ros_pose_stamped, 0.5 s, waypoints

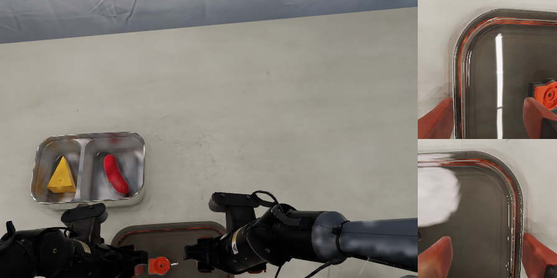R 132 -39 33, 7 31 -95, -6 -95 -31, 60. L 139 135 32, 5 -32 -95, -4 -95 32, 60. Camera -12 -3 729, 49 -6 -87, -12 -99 0
right_pose: {position: {x: 0.1321, y: -0.0385, z: 0.0329}, orientation: {x: -0.986, y: 0.037, z: -0.031, w: 0.157}}
right_gripper: {position: 0.0599}
left_pose: {position: {x: 0.1388, y: 0.1346, z: 0.0318}, orientation: {x: 0.986, y: -0.014, z: 0.025, w: 0.161}}
left_gripper: {position: 0.0595}

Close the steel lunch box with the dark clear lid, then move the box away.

right_pose: {position: {x: 0.1353, y: -0.0309, z: 0.0454}, orientation: {x: -0.984, y: 0.036, z: -0.035, w: 0.169}}
right_gripper: {position: 0.0597}
left_pose: {position: {x: 0.1411, y: 0.1290, z: 0.0454}, orientation: {x: 0.984, y: -0.020, z: 0.030, w: 0.172}}
left_gripper: {position: 0.0602}
